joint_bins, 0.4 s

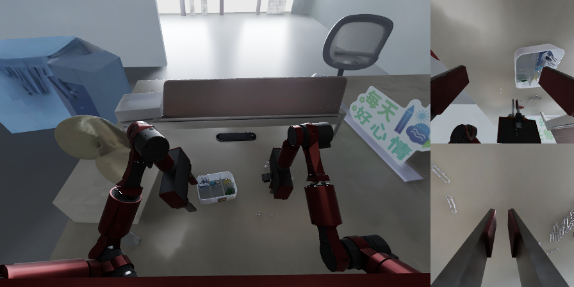R joints 136 -96 -94 -77 -1 120 -78, 519 -222 45, 5 1 -100, 100 -9 5, 15. L joints -110 -116 128 -108 -10 125 -141, 448 72 127, 0 -34 -94, 100 1 0, 92. Torso joints 554. Base. Head 0 45. Camera 92 -5 717, 71 0 -71, -1 -100 -1

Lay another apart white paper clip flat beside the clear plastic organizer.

137 123 181 149 82 112 204 38 128 128 128 128 128 128 128 252 128 128 128 128 128 128
